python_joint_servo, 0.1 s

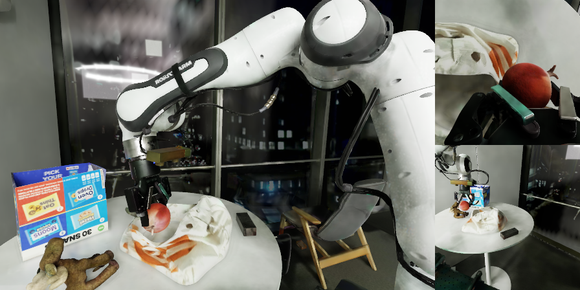R joints -2 21 29 -101 -8 105 4, 518 235 155, -26 -7 -96, -42 91 4, 70. Camera 7 468 429, 75 -65 -13, -66 -75 2
arm.servo_j([-0.033, 0.367, 0.501, -1.761, -0.133, 1.824, 0.064])
arm.gripper.move(0.070)

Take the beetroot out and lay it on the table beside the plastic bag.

arm.servo_j([0.014, 0.213, 0.545, -2.007, -0.081, 1.970, 0.192])
arm.gripper.move(0.030)
